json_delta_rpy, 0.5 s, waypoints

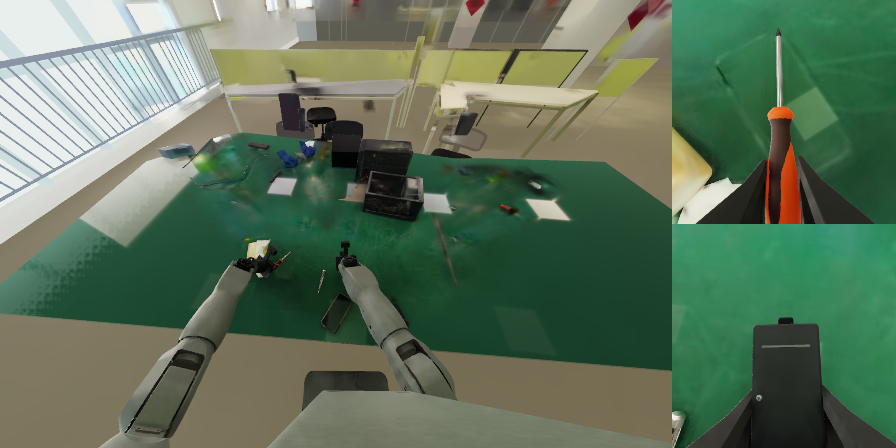R 637 19 60, 56 7 -82, 9 -100 -2, 43. L 602 382 68, 46 -34 -82, -62 -79 -1, 22. Base. Camera 159 60 959, 63 0 -78, 1 -100 0

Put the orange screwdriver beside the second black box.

{"right": {"position": {"x": 1.8, "y": -9.0, "z": -25.5}, "rotation": {"roll": -1.5, "pitch": 0.0, "yaw": -1.4}, "grip": 0.00}, "left": {"position": {"x": 0.2, "y": 0.4, "z": 0.1}, "rotation": {"roll": 0.1, "pitch": -0.2, "yaw": 0.0}, "grip": 0.00}, "base": {"forward": -0.3, "left": 0.3, "turn_left": 0.0}}
